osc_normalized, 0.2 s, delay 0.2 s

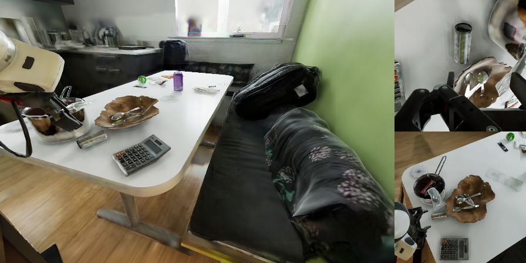R 338 -11 131, 42 51 -75, -8 85 53, 71. Camera 262 -508 314, 67 55 -50, 65 -76 3

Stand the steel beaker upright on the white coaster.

[-0.014, 0.040, -0.029, -0.055, 0.013, 0.010, -0.58]
